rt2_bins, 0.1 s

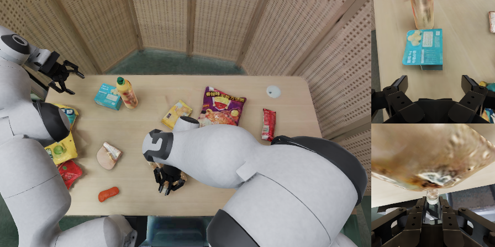R 166 49 68, -64 30 -70, -43 -90 0, 19. L 632 470 108, -20 -60 -77, -95 31 0, 85. Camera 119 -36 924, 36 0 -93, 0 -100 0

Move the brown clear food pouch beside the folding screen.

0 128 128 128 128 128 128 255 128 128 128 128 128 128 0
